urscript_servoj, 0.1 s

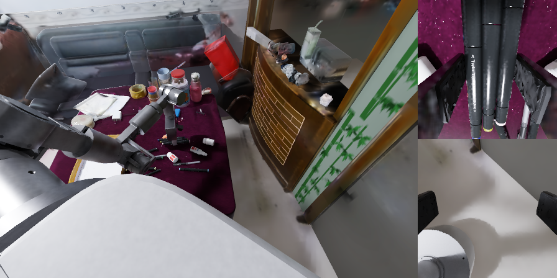R joints 90 -81 -85 -108 10 83 -1, 361 -369 52, 43 1 -90, -2 -100 -1, 94. L joints -115 -76 93 -72 -14 97 49, 523 594 54, 0 0 -100, -74 -67 0, 42. Torso joints 343. Base. Head 34 49. Camera 50 36 870, 54 38 -75, 57 -82 -1
servoj([1.5684, -1.4175, -1.4879, -1.8825, 0.1810, 1.4440, -0.0097]) # right
rq_move(1) # right
servoj([-2.0026, -1.3290, 1.6193, -1.2592, -0.2383, 1.6859, 0.8632]) # left
rq_move(141) # left
set_torso([0.343])
set_base([0.000, 0.000, 0.0000])
set_head([0.6002, 0.8483])

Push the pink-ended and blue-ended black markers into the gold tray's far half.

servoj([-2.0033, -1.3262, 1.6086, -1.2565, -0.2379, 1.6852, 0.8588]) # left
rq_move(157) # left
set_base([0.000, 0.000, 0.0001])
set_head([0.5973, 0.8484])
